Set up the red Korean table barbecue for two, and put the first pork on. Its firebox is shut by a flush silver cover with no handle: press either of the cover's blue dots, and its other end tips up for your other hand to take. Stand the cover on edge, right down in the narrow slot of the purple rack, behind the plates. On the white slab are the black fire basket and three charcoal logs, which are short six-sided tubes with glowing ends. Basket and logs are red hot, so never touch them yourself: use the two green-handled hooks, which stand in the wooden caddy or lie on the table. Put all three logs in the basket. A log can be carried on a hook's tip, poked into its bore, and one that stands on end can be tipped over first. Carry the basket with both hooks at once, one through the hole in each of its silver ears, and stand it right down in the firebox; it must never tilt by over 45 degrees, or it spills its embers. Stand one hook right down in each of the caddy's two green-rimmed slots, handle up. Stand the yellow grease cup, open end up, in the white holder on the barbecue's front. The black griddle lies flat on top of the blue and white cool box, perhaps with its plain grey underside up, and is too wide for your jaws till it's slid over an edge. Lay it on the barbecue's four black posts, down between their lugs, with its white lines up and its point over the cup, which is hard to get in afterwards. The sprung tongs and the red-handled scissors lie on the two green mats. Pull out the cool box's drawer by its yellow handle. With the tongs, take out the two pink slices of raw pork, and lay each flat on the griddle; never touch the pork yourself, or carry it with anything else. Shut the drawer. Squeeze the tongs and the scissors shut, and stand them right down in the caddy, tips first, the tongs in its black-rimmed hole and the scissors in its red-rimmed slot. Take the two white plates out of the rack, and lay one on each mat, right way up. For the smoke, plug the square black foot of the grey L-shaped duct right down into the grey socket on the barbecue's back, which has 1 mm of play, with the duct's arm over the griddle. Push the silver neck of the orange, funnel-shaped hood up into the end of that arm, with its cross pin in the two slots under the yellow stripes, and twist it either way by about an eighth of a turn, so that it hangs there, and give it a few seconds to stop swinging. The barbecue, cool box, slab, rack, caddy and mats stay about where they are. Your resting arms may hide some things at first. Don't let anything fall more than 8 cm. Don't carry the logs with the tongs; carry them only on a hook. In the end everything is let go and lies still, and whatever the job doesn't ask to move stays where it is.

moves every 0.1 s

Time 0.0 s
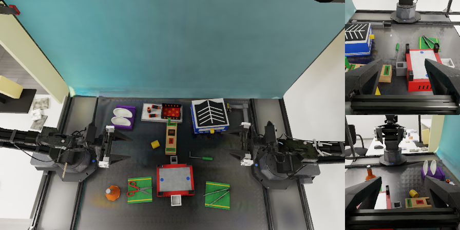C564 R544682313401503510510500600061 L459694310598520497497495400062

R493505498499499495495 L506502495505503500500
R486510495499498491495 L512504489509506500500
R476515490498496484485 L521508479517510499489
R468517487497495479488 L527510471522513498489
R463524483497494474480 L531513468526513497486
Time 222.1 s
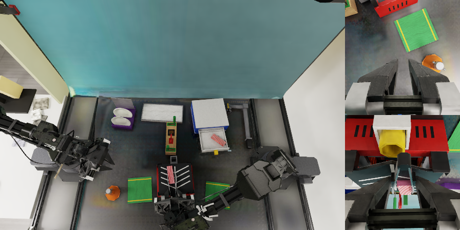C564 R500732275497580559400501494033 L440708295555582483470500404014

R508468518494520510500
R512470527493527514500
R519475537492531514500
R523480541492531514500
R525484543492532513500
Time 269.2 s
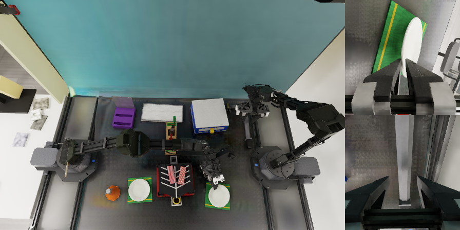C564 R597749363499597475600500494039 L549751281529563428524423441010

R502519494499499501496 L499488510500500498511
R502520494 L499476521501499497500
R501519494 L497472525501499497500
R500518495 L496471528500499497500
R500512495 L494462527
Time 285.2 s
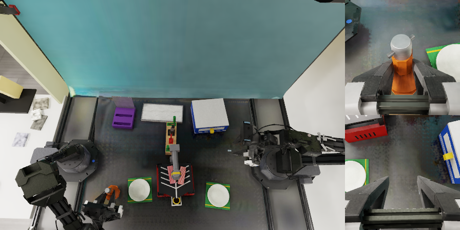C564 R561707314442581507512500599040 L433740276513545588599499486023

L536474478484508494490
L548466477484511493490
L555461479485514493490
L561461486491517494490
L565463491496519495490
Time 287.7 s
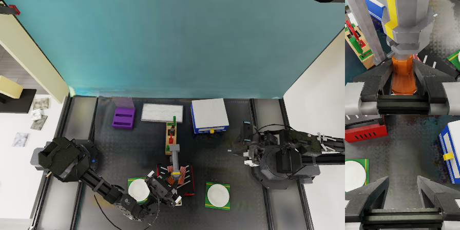C564 R561707314442581507512500599040 L503721290559541569575503434023

L504499495
L503499497
L501499497
L500500498
hold
hold
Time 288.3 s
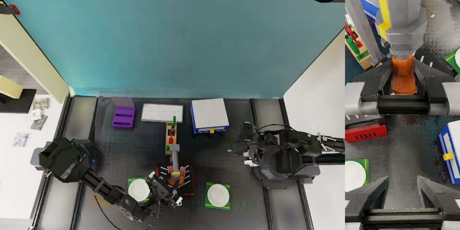C564 R561707314442581507512500599040 L503721289560541569574502433023

L500501498
hold
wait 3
L500498499
L500498500
L500498500
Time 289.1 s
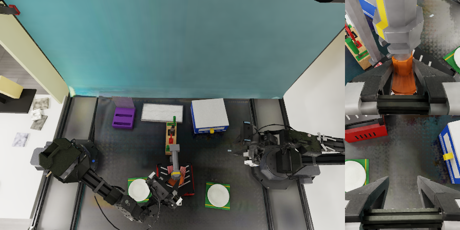C564 R561707314442581507512500599040 L504721288561541568574502433023

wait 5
L500496501500500499490
L500493501
L500491500499500498490
L500488501
L500486500
L500485500498500497490
L500485500498500497490
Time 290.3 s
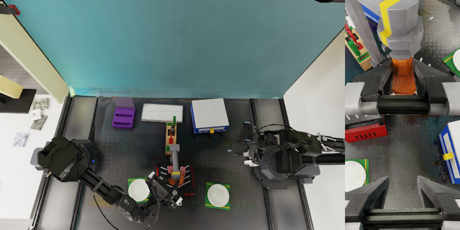C564 R561707314442581507512500599040 L503718288561540568574502433023

L500485499
L500489500
L499487500
L499486500
L500488500
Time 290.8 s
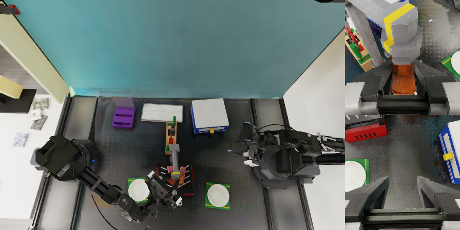C564 R561707314442581507512500599040 L503715288561540568574501433023

L500493499500500500490
L500497500500500501490
hold
hold
hold
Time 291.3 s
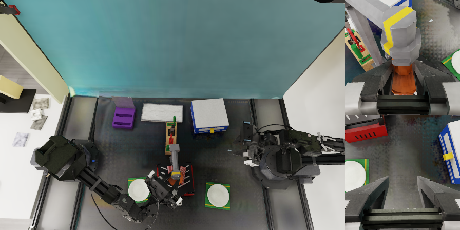C564 R561707314442581507512500599040 L503715288561541568574502433023

L501498500
L501498500
hold
L500498500
L500498500
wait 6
L500502503501505501490
L499504505501511502490
L499504505502509502490
L499503504502512501490
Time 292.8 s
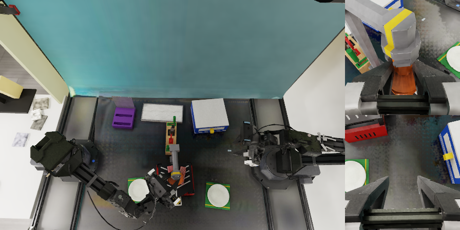C564 R561707314442581507512500599040 L503714288567541561567502425023

L500503503502516501490
L500503503500519501490
L500504503500520501490
L500504503500520501490
L499505503501520501490
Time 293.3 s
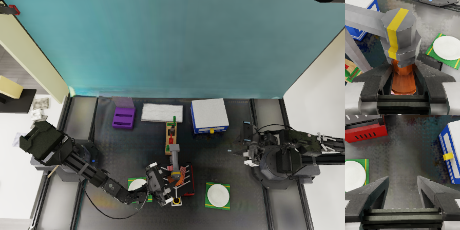C564 R561707314442581507512500599040 L504714287581541541544502410023

L499505502501520501490
L499505501501520501490
L499506501500520502490
L499506501500520502490
L500504500500515501490
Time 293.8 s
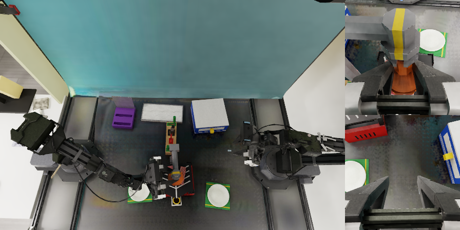C564 R561707314442581507512500599040 L504714287590542512512502401024

L501503499500510500490
L500504498501505500490
L499504499
L499504500
L499504501
